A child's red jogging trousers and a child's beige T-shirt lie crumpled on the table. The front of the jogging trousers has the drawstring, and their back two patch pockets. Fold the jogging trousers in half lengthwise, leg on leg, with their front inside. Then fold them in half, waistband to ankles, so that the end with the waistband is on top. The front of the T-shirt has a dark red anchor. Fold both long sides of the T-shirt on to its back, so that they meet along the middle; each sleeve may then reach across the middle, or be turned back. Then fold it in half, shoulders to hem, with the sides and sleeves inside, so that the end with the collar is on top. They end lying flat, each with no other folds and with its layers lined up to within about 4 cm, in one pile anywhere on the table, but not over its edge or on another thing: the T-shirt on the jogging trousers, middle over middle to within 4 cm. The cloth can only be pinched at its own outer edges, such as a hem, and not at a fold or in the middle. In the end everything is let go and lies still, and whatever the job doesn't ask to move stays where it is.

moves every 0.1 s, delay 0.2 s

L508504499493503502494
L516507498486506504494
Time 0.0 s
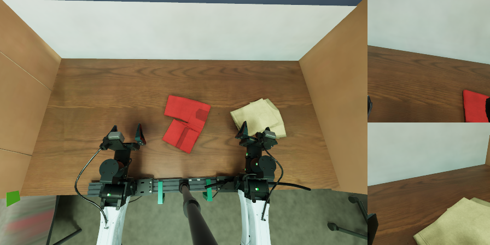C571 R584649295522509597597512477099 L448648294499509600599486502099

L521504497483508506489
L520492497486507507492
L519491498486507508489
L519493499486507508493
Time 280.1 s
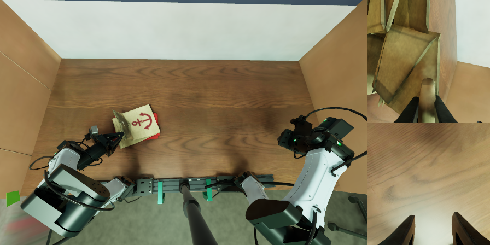C571 R614655280515594529589500454032 L438668289563539567524408531012

L486505504515502503490
L484502506514501505490
L484499507513501506490
L484498507512500506490
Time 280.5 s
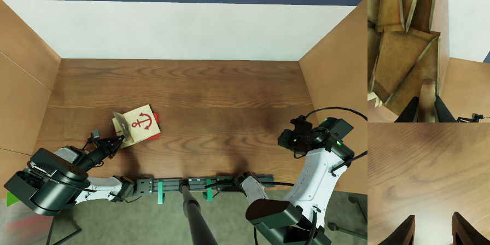C571 R614655280515594529589500454032 L437673287566530569518405524012

L485499507511500506490
L485499506510500505490
L486500506509500504490
L486500506508500505490
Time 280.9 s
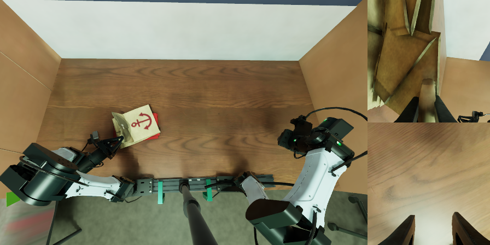C571 R614655280515594529589500454032 L435675286567526570517403519012

L487498506508499505490
L488496507507499505490
L489495507506499505490
L489494507505499505490
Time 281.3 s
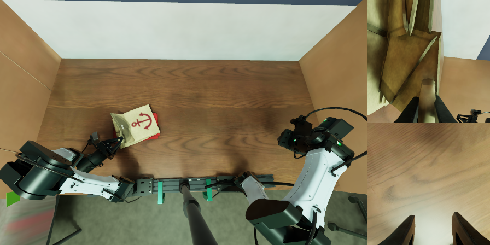C571 R614655280515594529589500454032 L434677286567523571516403516012

L489494507505499505490
L490494507505499505490
L492495505504500504490
L495496503502500502490
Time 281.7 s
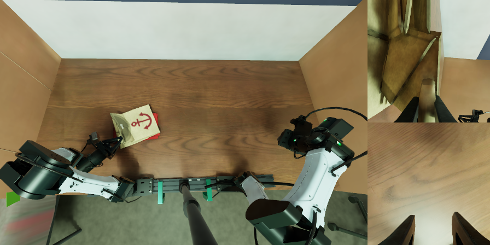C571 R614655280515594529589500454032 L433677287566523571518403514012

L497498502
hold
hold
hold
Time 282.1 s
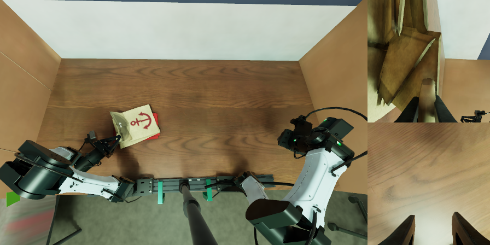C571 R614655280515594529589500454032 L431676288566522572519403512012

L500499500500500501522
L500499500500500501522
L500499500500500501516
hold
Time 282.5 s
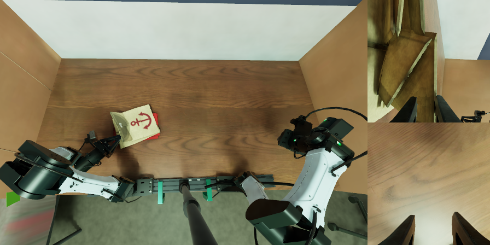C571 R614655280515594529589500454032 L431676288566522572519403512024

hold
hold
hold
hold
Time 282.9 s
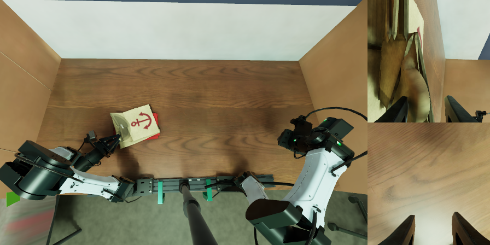C571 R614655280515594529589500454032 L431675288565522572521403512032

hold
hold
hold
L491498495497496506500
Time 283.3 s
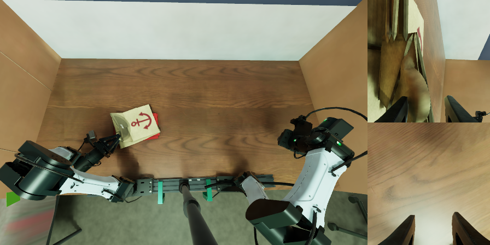C571 R614655280515594529589500454032 L431675288565523572520403512032

L482495491494493512500
L477492487490490514500
L478495485487489513500
L477495487484490512500
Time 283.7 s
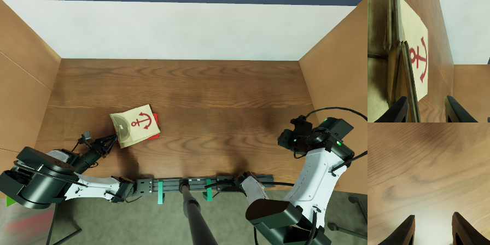C571 R614655280515594529589500454032 L426673287558530576532406512032

L476494491483492511500
L472490497482494513500
L465486501483494516500
L463483504483495518500
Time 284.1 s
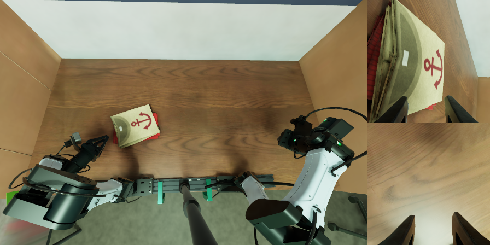C571 R614655280515594529589500454032 L418669285543547577547416526032

L464483504483495518500
L464483505483495519500
L463482505483495520500
L463481505483495520500
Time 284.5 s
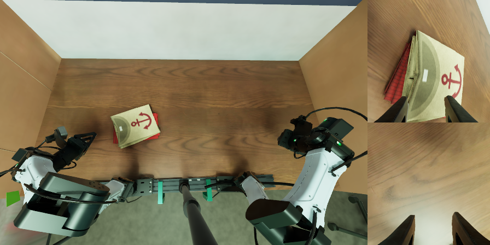C571 R614655280515594529589500454032 L406662286527565571562431539032

L462481505483495521500
L461481504483495521500
L461481503483495522500
L460482503483494522500
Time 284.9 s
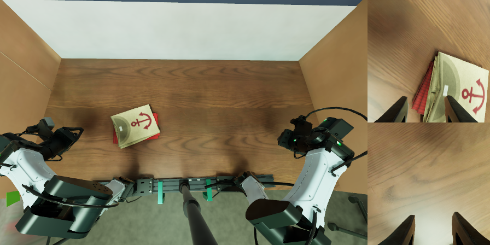C571 R614655280515594529589500454032 L395654289509578562573453549032

L460484502482494521500
L459485502482494520500
L458486502482494520500
L470493500485495514500
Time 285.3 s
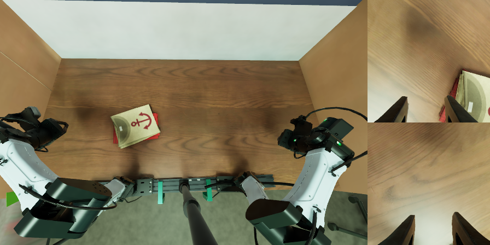C571 R614655280515594529589500454032 L384645291487585552580479556032

L482501498489496508500
L490506497492497503500
L493506499494498501500
L495505500496499501500
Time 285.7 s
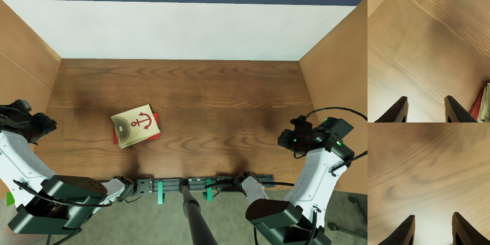C571 R614655280515594529589500454032 L377642292473586542580496560032

L495505502496500500500
L496504502
L498502501
hold
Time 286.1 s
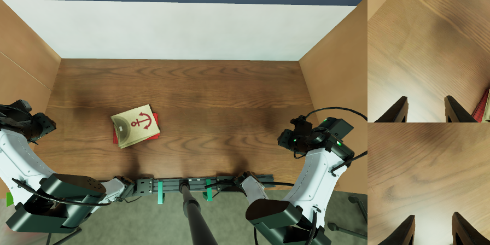C571 R614655280515594529589500454032 L375643292472588539579498561032

hold
hold
hold
hold
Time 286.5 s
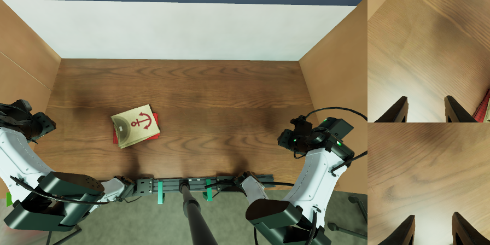C571 R614655280515594529589500454032 L375643292472588538579499561032

hold
hold
hold
hold
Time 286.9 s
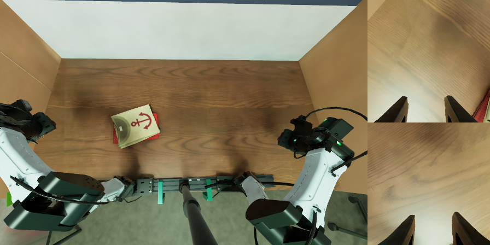C571 R614655280515594529589500454032 L375643292472588538579499561032

hold
hold
hold
hold
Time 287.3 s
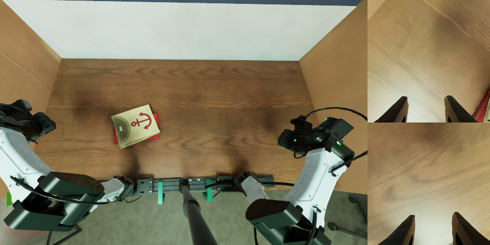C571 R614655280515594529589500454032 L375643292472588538579499561032

hold
hold
hold
hold
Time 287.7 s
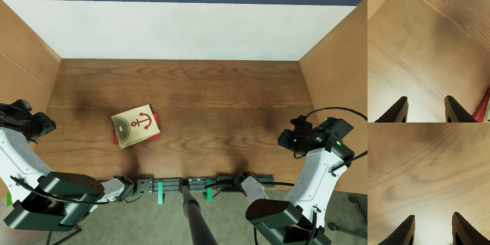C571 R614655280515594529589500454032 L375643292472588538579499561032

done
